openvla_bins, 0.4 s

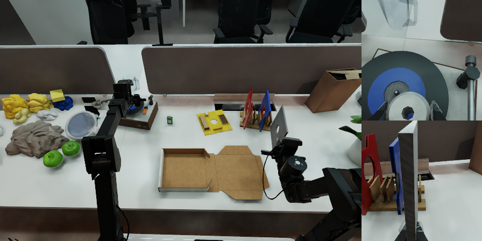R 435 94 824, 22 -66 72, 97 16 -15, 6. L -254 -107 969, -4 -22 97, 100 -7 3, 36. Camera 819, -2 -66 -75

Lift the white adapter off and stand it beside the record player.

128 128 128 128 128 128 0 159 146 111 129 136 135 0
